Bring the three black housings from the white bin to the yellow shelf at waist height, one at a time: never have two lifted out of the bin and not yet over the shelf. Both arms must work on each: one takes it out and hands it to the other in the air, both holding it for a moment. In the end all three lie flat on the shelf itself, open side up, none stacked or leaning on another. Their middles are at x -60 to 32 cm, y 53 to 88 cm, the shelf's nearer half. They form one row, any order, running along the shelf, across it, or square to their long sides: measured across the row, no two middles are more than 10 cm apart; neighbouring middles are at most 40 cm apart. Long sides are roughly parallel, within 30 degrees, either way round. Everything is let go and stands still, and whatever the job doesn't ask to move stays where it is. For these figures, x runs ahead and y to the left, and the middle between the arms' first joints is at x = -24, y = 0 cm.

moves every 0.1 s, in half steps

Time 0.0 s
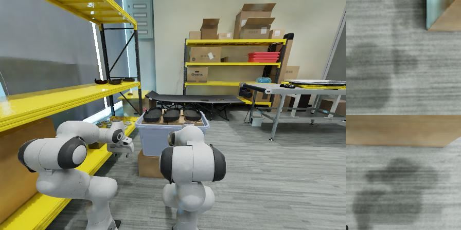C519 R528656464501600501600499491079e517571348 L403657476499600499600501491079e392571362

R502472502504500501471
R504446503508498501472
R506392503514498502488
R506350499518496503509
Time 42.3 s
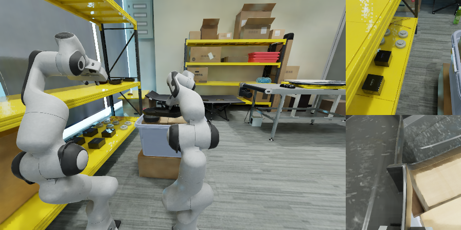C519 R496568497455589506539513591006e523564383 L385520461492575566600505506048e395575353

R444478429496424512494 L665562476506578501500
R445478433496422512494 L665566466506578501500
R445478437494422511494 L663568451506578499500
R444480441495422509494 L660572443506578499500
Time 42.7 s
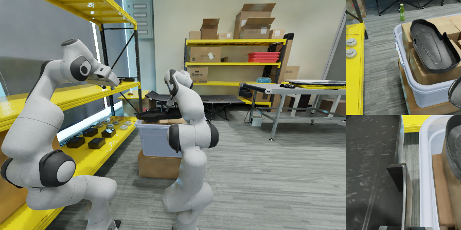C519 R490568487456589490507515599006e523564384 L407526459516575565595505470048e389578349

R447480448495428509494 L659574435506578499500
R450480452495434509494 L658576432506578499500
R459478460495446509494 L658576432506578499500
R467478465497454508494 L656576432507578497500
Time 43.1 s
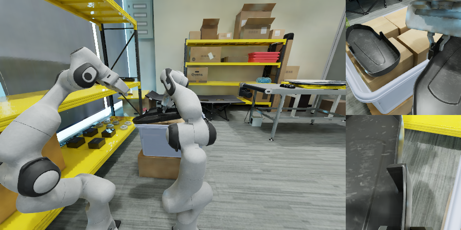C519 R483569479462588473473517595006e521565388 L434534451545573551572504431048e378581347

R475476476497470508494 L643572436505570497500
R482476483499480508494 L630568440505564497500
R487478490499488506494 L603560447504552499500
R491478491497490506494 L584550454504542499500
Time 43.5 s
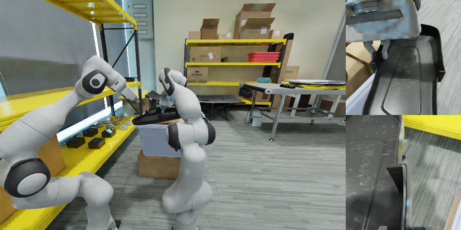C519 R482569478464588470467517593006e521565389 L451540445559572536548504412048e371581350

R491478491497492506494 L551536467504526501500
R491480491497492506494 L530526478502514500500
R491482495497494506494 L516520486502506500500
R492486497499496506494 L512516488
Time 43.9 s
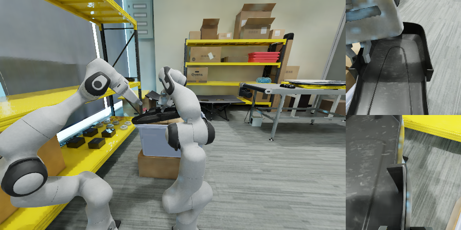C519 R481567477464588469464517592006e521565390 L456543442562572530539504408048e369581352

R496492501 L512516490
L512516490
L510516489
L505514491
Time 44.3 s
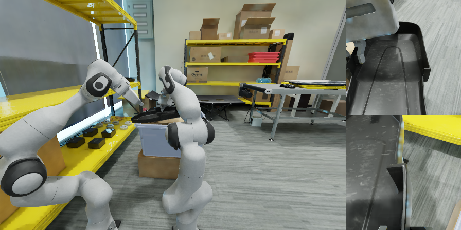C519 R481566477462587468463517591006e521565391 L458544442563572529537504407048e368581352

L499510492
L493504493
L491500493
L491500495
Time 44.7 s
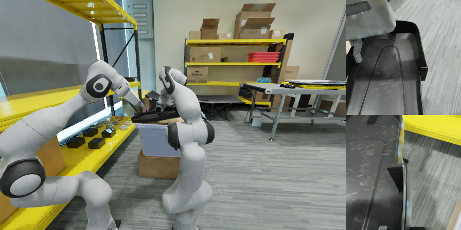C519 R481566477462587468463517591006e521565391 L458545441563572529537505407048e367582352

L494500497
hold
L499502504
L501500506
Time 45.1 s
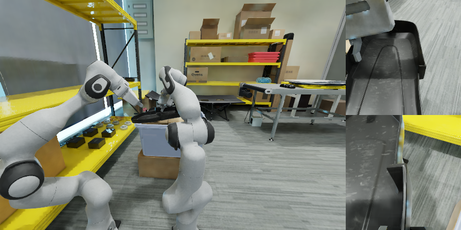C519 R481566477462587468463517591006e521565391 L457545440563572529537505407048e367583351

L499500506
L501498506
L501498504
L501498504
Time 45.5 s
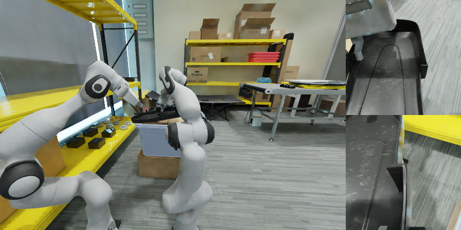C519 R481566477462587468463517591006e521565391 L457545440563572530538505408048e367583351

L502498502
L502498502
L502498502
L502498502
L502498502
L522506503
L540516502502500498500
L564530503
L581542502504502499500
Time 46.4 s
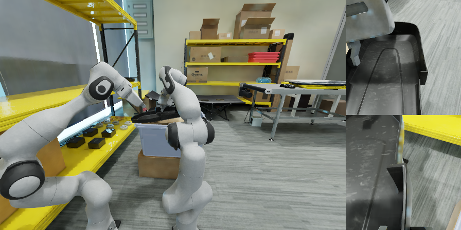C519 R481566477462587468463517591006e521565391 L462547441563571532539507408048e368582351

L583546500
L585550502503504496500
L578550504501504496500
L572548505499504494500
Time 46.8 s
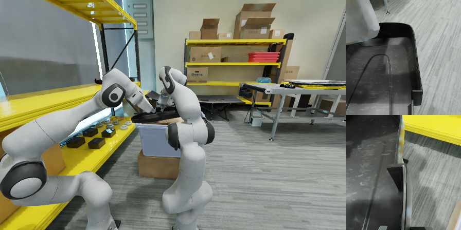C519 R481566477462587468463517591006e521565391 L475554442562571534538511408048e370581352

L554538504497504493500
L544534504495504493500
L536528505495504493500
L532526505495502495500
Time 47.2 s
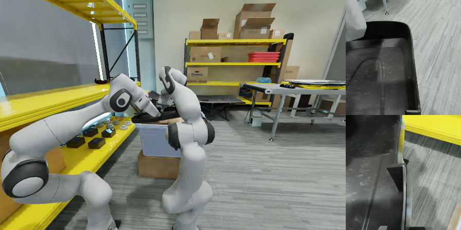C519 R481566477462587468462517591006e521565391 L481559443563570534538511408048e372580352

L530524504497502495500
L526522502497504495500
L520516501495504495500
L516514500495504495500
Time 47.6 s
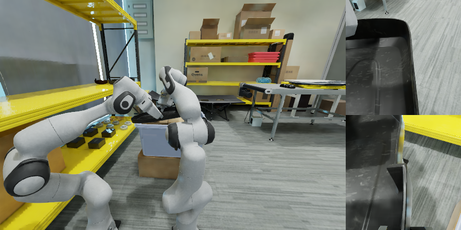C519 R481566477462587468463517591006e521565391 L484562444562570534538511408048e373579353

L516514500495502493500
L518514501495502493500
L520518501495504495500
L518514501495504495500
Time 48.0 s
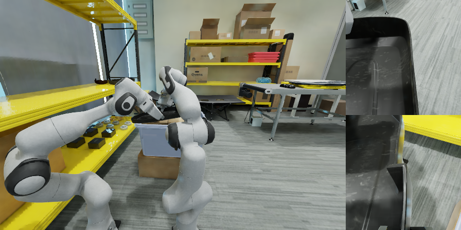C519 R481566477462587468463517591006e521565391 L485563445563570534538511408048e373579353

L514510500495504495500
L510506499497504495500
L508504497497502495460
L507504495497504495460
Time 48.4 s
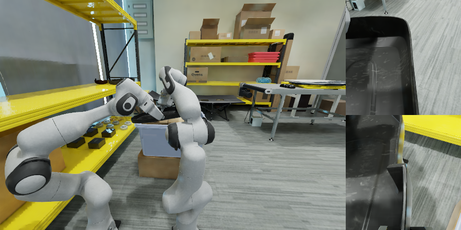C519 R480566477462587469463516591006e521565391 L486564445563570533538510408025e374578354

L505504497497502495465
R503500494 L499504504498502498486
R503500494 L497502504500502498486
R503500494 L497500504500502498486
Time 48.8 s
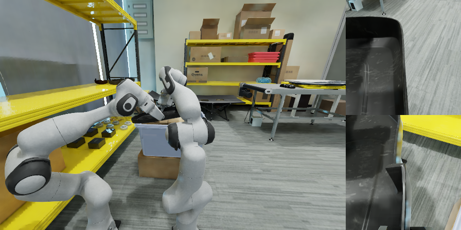C519 R480566477462587469463516591006e521565391 L487564444564570532537508408014e374578354

R503500494 L497500504
R503500494 L495500503
R503500494 L495500503
R503500496 L495500503
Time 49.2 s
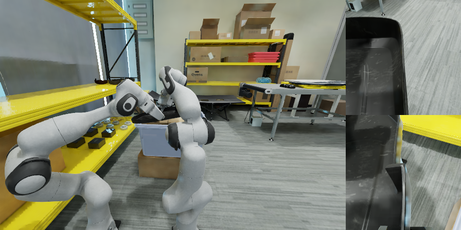C519 R480566477462587469463516591006e521565391 L487564444565569531537507407014e374578354

R503500496 L495500503
R503500496 L495500505
R503500496 L495500505
R503500496 L495500505
R503500496498500498540 L495500503
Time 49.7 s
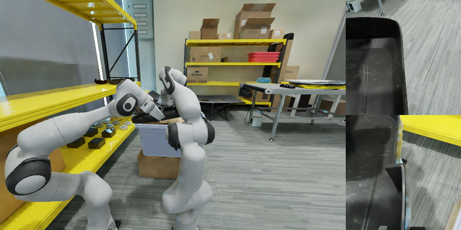C519 R480566477462587469463516591009e521565391 L487564444565569531537508407014e374578354

R503500496498500498540 L495500505
R502500498498500500539 L495500503
R499500506502500500517 L498496498
R499502510 L503494492
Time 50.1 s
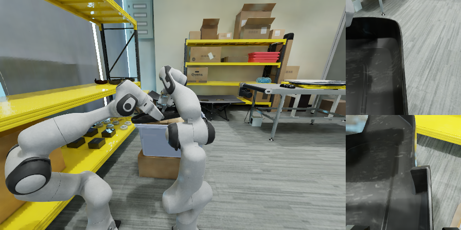C519 R481566476463587467462518591049e521565390 L486565446565569531537508407014e374578354

R499502510 L503492490
R499502510 L503492490
R509480520506502503500 L503494490
R518458527512500504500 L503494492
R537426552519510507500 L501494494
R551400578525520510500 L499496496
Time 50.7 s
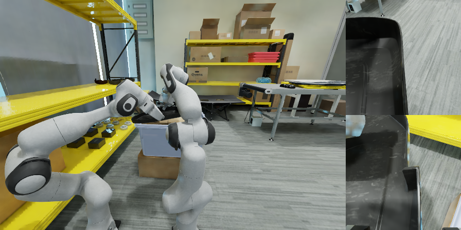C519 R483560478460588474465512593049e521565391 L487564445565569532536509407014e374578354

R552416603519540511500 L471494488500494500490
R545446618511554508500 L444492480498492502490
R530478624503564505500 L393478470498482502490
R519494620499568504500 L347468467498474502490
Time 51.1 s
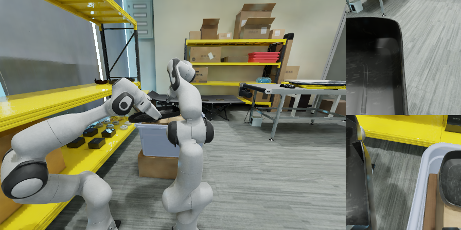C519 R491552492452588493492504600049e521566397 L481561442564569533538508408014e371581351

R503502604497568506500 L319450479498460502490
R493504586497570506500 L309438494498452502490
R480512566497570504500 L318426513498444502490
R468522550496570501500 L331414534495440503490
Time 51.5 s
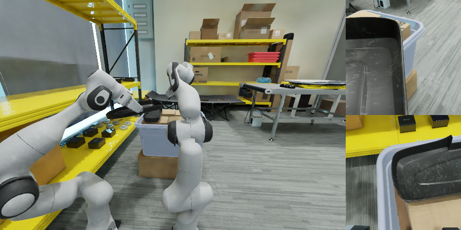C519 R490552506450586511529505596049e521566399 L453551440557568546557508418014e368590341

R457532534494570499500 L343406548493438503490
R453534519494570499500 L350400557492438503490
R452536513494570499500 L353398561492436503490
R456536512494570499500 L353394565490436502490
